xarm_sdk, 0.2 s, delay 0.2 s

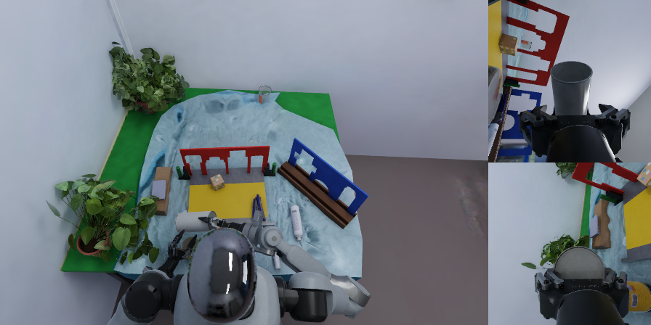R 320 126 263, 33 90 -29, 13 -34 -93, 82. L 279 182 238, 82 -49 30, -13 35 93, 101. Camera -132 -40 1397, 55 1 -84, 2 -100 1
right.set_servo_cartesian([320.1, 125.5, 263.0, -107.1, -13.1, -16.3])
right.set_gripper_position(682)
left.set_servo_cartesian([278.7, 181.7, 238.3, 71.9, 12.9, 55.2])
left.set_gripper_position(840)

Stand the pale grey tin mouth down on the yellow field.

right.set_gripper_position(343)
left.set_servo_cartesian([243.8, 204.3, 221.1, 72.8, 13.0, 55.7])
left.set_gripper_position(843)
